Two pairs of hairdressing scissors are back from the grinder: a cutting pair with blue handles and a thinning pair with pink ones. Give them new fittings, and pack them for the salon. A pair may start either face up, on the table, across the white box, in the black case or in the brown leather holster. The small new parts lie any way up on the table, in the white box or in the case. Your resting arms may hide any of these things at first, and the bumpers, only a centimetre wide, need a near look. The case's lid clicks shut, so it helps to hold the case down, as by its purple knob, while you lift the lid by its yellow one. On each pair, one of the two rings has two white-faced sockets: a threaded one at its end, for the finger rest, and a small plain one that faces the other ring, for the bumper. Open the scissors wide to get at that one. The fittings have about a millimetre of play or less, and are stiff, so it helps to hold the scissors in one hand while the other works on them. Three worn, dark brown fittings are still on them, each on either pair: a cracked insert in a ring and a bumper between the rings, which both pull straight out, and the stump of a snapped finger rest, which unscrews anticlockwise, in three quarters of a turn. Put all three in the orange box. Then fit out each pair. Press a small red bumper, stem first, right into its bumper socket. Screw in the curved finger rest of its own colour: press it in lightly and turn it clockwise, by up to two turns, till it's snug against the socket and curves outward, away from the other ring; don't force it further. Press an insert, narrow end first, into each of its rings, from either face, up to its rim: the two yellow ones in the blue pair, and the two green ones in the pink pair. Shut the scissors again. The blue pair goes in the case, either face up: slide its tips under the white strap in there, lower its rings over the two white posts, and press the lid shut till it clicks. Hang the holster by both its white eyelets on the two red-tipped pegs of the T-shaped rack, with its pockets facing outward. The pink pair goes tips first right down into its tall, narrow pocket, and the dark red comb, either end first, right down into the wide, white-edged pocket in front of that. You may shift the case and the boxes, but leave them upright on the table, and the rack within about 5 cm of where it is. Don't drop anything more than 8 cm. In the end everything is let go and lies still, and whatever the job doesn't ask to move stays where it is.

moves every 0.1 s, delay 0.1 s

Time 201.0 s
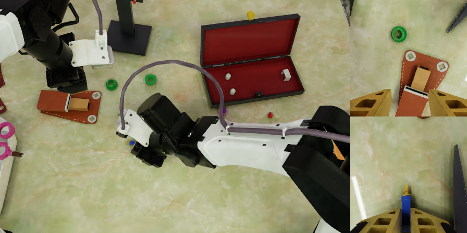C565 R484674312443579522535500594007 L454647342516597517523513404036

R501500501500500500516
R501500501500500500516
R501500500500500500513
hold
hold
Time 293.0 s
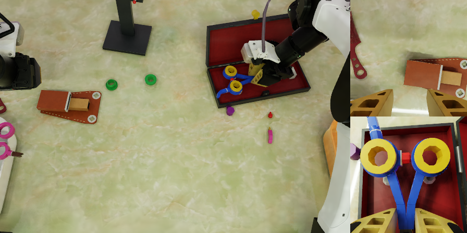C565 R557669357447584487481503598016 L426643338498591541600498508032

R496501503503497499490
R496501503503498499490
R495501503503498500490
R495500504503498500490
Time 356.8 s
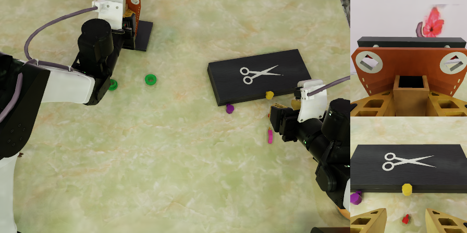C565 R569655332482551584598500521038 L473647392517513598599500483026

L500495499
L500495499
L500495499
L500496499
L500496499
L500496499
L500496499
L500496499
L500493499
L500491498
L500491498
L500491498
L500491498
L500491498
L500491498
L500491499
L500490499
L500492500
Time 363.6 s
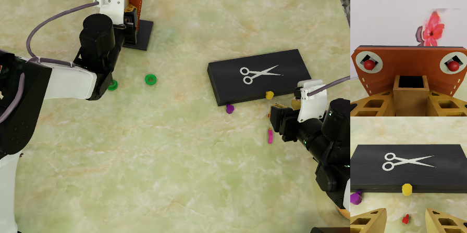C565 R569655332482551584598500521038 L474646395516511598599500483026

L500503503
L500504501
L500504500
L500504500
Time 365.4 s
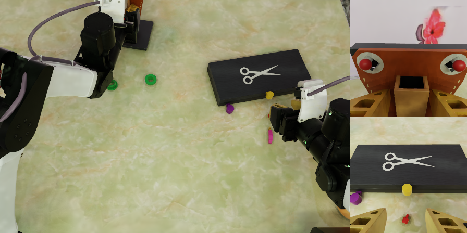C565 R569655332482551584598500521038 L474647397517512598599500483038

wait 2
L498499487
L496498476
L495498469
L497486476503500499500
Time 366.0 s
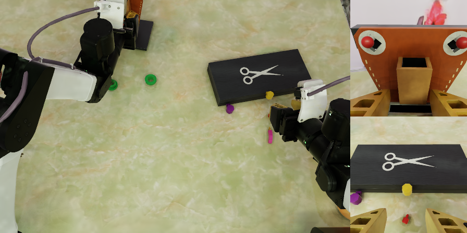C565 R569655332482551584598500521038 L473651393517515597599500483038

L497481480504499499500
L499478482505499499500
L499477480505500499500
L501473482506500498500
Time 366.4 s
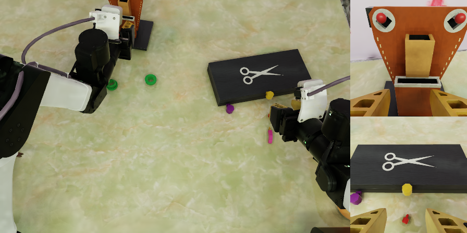C565 R569655332482551584598500521038 L471653387517518597599500483038

L501473484506500498500
L502475485506500498500
L502477485505499499500
L502478485505499499500
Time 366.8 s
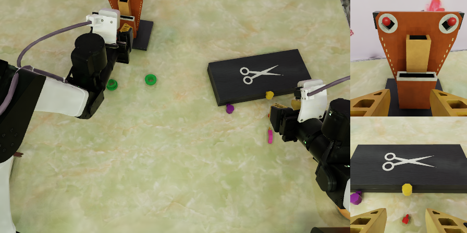C565 R569655332482551584598500521038 L470651384517517597598500483038

L502478487505499499500
L501478490505499498500
L500479492505499499500
L500480493505499499500
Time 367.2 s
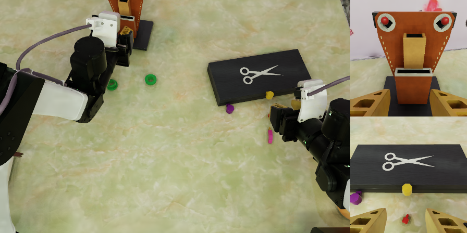C565 R569655332482551584598500521038 L471651382518516597598500482038

L500480493505499499500
L500480494505499499500
L501480494505499499500
L501481495504498499500
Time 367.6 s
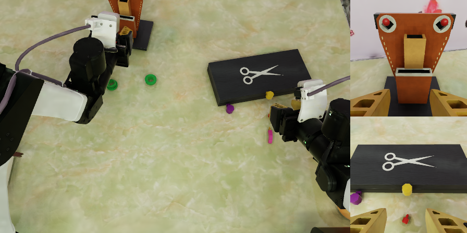C565 R569655332482551584598500521038 L470650382518515597598500482038

L501487497503499499500
L500496498
L498503500
L498506500
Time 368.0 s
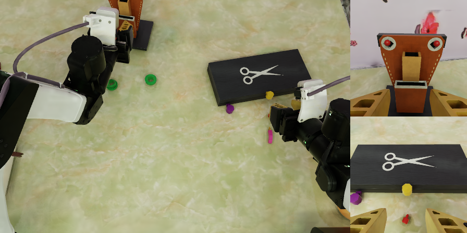C565 R569655332482551584598500521038 L471645381517511598599499483038

L499505500
L499505500
L499505500
L500504501
L500504501
L500504501
L500504501
L493504493496503505500
L486504486492506509500
L477504474487512515500
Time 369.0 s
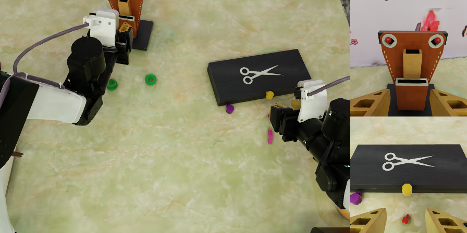C565 R569655332482551584598500521038 L470646379517513598598501483038

L469497468484516519500
L469496465483519520500
L474504463481521521500
L480516461478521521500
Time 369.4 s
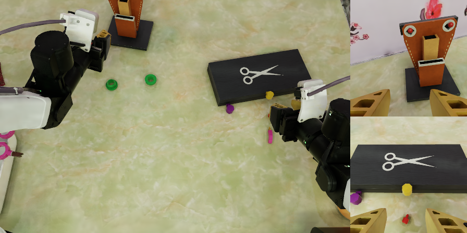C565 R569655332482551584598500521038 L457640371523528593595516472038

L481525458476521521500
L481526457476521521500
L480522457476520520500
L479517457477520519500
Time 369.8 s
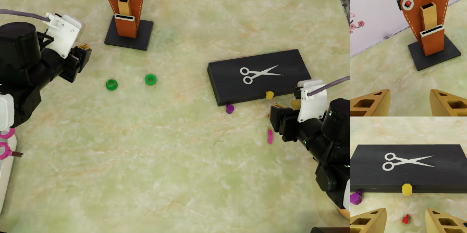C565 R569655332482551584598500521038 L448645361528551582585528454038

L480509460479520517500
L479503460480520517500
L478502459480521517500
L477503455479521517500
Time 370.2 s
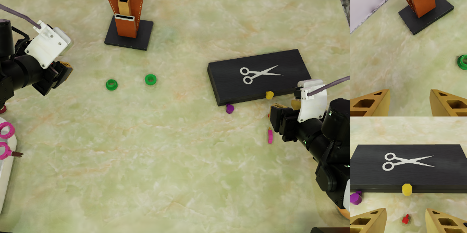C565 R569655332482551584598500521038 L440647353527568569573532440038

L475503452478521518500
L472502447476523519500
L469501444475524521500
L460501437472525524500
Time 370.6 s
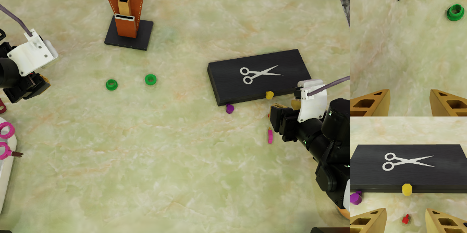C565 R569655332482551584598500521038 L428646342521585549552533421038

L454504430468526528500
L448505422464528531500
L445506418461529533500
L451505425464526529500
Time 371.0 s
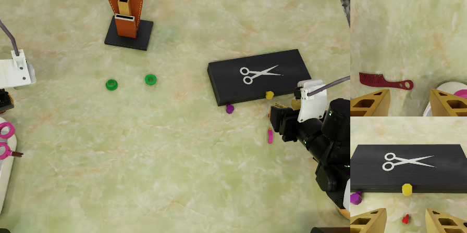C565 R569655332482551584598500521038 L415646329503596528527526408038

L459503434468523524500
L475500453476516515500
L488498466483510508500
L496498474487505503500
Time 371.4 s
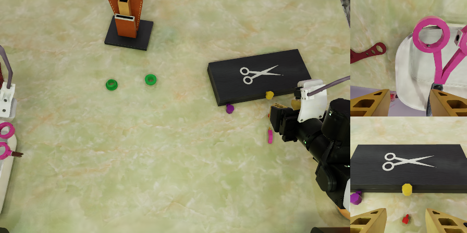C565 R569655332482551584598500521038 L403647316483598508505509401038

L500499477489502500500
L502499479490501499500
L502499480491500498500
L502499482492500498500
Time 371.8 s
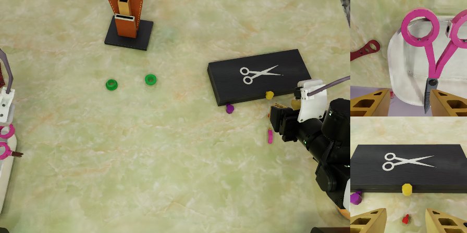C565 R569655332482551584598500521038 L402647314481598505501505400038

L502499486494500499500
L502498490495500499500
L502498494
L501498497
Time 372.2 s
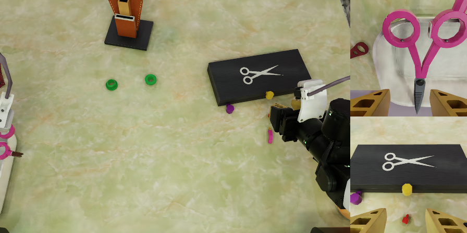C565 R569655332482551584598500521038 L402647310482598499501499400038

hold
hold
hold
hold
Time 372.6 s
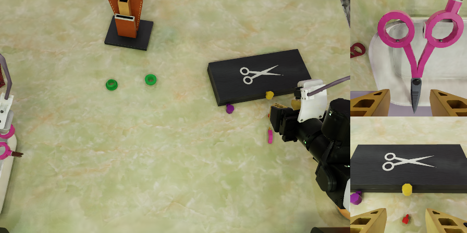C565 R569655332482551584598500521038 L402647310482598498501498400038

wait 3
L500509497
L500516493
L499521491
L498522493
L497519499503500501500
L497516503504501501500
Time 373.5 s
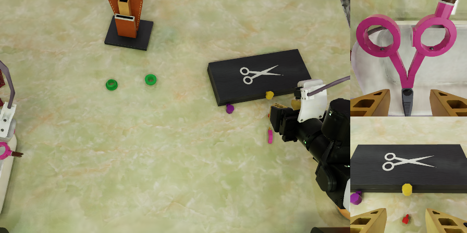C565 R569655332482551584598500521038 L403652307483598495502496400038

L497515503504501501500
L497513503503500501500
L497513502
L497514502
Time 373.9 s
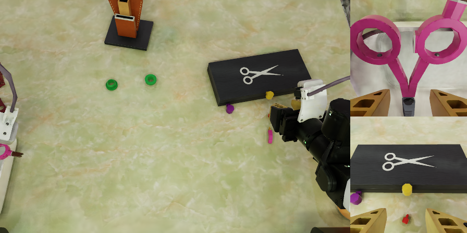C565 R569655332482551584598500521038 L402655307483598497501497400038

L497514500
L498512500
L498510500
L499509500
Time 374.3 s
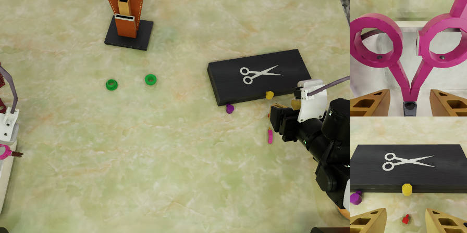C565 R569655332482551584598500521038 L401656307482598498502499400038

L499509499
L499509498
L499507498
L499504500
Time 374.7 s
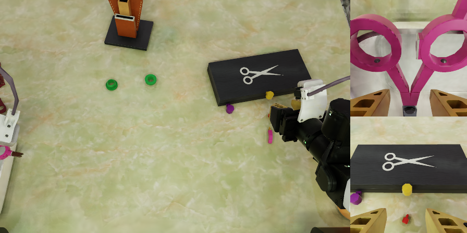C565 R569655332482551584598500521038 L401658307482598498502499400038

L500502501
hold
hold
hold
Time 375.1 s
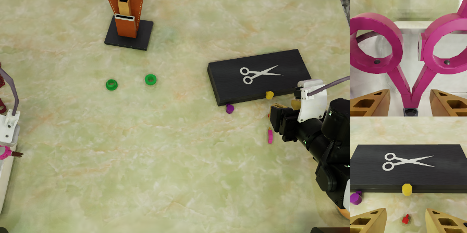C565 R569655332482551584598500521038 L401658307482598499502499400038

hold
L501501499500500499462
L501500499500500499462
L500500499500500499482
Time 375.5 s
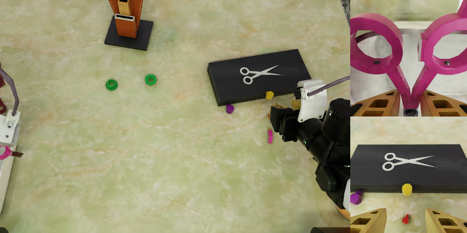C565 R569655332482551584598500521038 L401658307482598499501499400019

L500500500500500499482
L501500500500500499482
L500500500
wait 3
R491499499497500505500 L500484499
R483498497494501511500 L500469500
R468495495487502521500 L507461503503500500490
R455490493482504529500 L515458507507501501490
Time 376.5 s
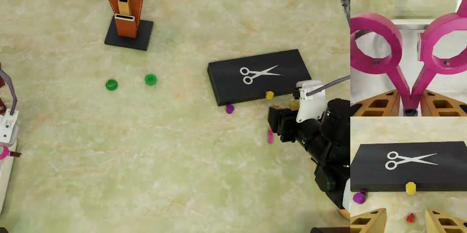C565 R567655332480553582598505521038 L401656307482598498502499400019

R448487492478505535500 L539469512517501501490
R447491488475507538500 L561476519526501500490
R448496485472507540500 L574484526533500496490
R447498484470507540500 L574489533538497492490
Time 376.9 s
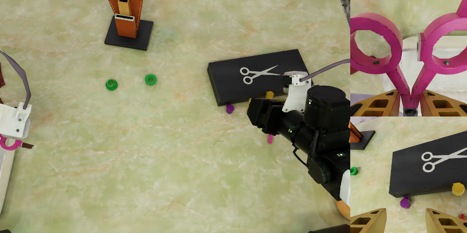C565 R551650331464556575591537516038 L413648311481597514494513401019

R446498486470506540500 L570490540539495487490
R445495487471506540500 L568487546541495484490
R446492488472506539500 L564482548540495481490
R445487491474506539500 L563478549539495478490
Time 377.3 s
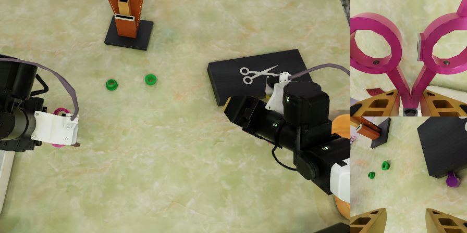C565 R536650326447559561572569496038 L436652316491591540491539408019

R445481495477506539500 L560473548536496475490
R444477498479506539500 L560470546535497474490
R445475499481506539500 L558469544532499473490
R445474499481505539500 L558471542529500472490
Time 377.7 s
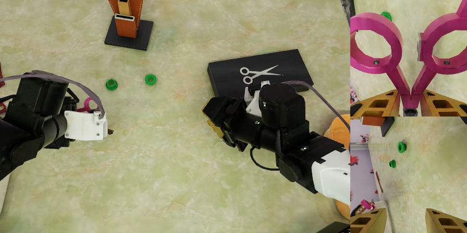C565 R521650322432553550545585472038 L451653323505579561498561421019

R454476500484505534500 L555474539526501472490
R463478499487504529500 L555474536525503471490
R476482500493503521500 L554475533524504472490
R486487501496501513500 L553476530522505471490
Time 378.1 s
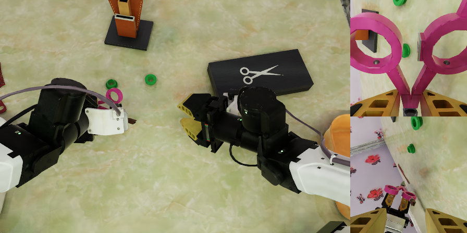C565 R507645321420537547515588455038 L464657331519567572508572431019

R493493500498501508500 L547473527521505473490
R496498499499500504500 L542470524519504475490
R496500498 L534465520517503479490
R497502497 L528463516515503482490
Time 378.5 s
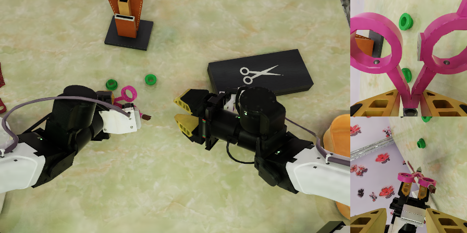C565 R506642322419533548509588454038 L471660335528559576514575436019

R497503497 L522464512513502485490
R498503497 L519468510511502487490
R499502498 L517472508509502489490
L517473507509502489490
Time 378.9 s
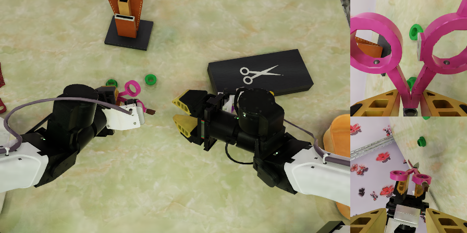C565 R506643322418533547509588454038 L473657337531554578518578439019

L515475507508502490490
L511477507508501492490
L507482507506500494490
L504486506505500496490
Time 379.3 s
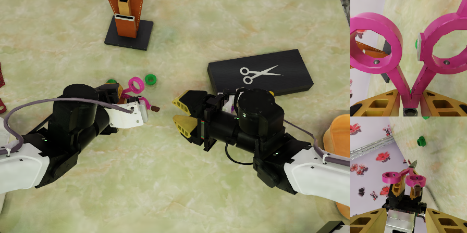C565 R506643322418533547509588454038 L476654337535549580522579442019

L503490504503500498490
L502493503
L501495502
L501496502
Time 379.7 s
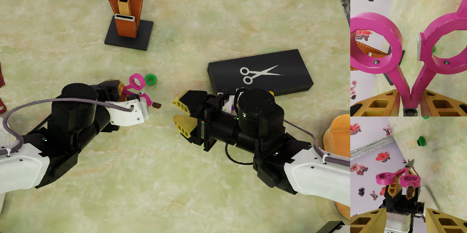C565 R506643322418533547509588454038 L477652338536546581524579444019

L501496502
L501496502
L500496502
L500498501
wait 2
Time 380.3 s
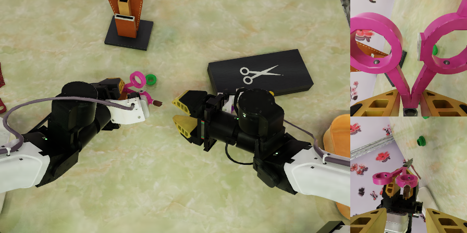C565 R506643322418533547509588454038 L477651339537545581524580445019

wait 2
R493503504500499501500
R486505507500498501500
R486504508
R484495511502498503500
R483484514504499505500
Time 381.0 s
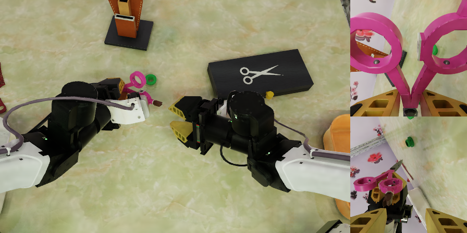C565 R504649321418537544512586450038 L477651339537545581524580445019

R481483515505499506500
R483486513504499505500
R488487511503500505500
R489487511503500505500
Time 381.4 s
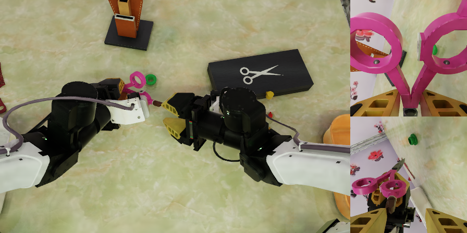C565 R500649323417535543512587452038 L477651339536546581524580444019

R488486512503500505500
R486487513503500505500
R485486513503500505500 L502499499
R487483512504500505500 L503499499
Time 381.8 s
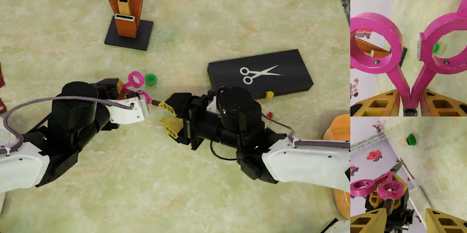C565 R499650324417536542512586451038 L476651339534546582524580445019

R489483511504500505500 L505498498501503498490
R490483510504501504500 L507498497501503498490
R490483509504501505500 L507498497500503498490
R490483509504500504500 L506498497500503498490
R490483509504500504500 L506498497501503498490
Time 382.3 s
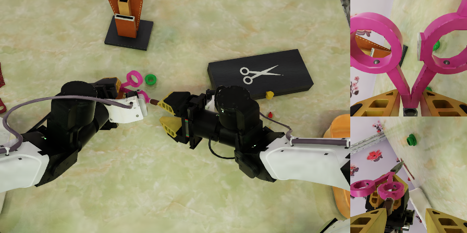C565 R498650324417535542512586451038 L475651339533546582524580445019

R491483509504500504500 L507498497501503498490
R492484507504501504500 L508500496500504499490
R493486506503500504500 L509501495500505499490
R493486506503500504500 L509501495499505499490
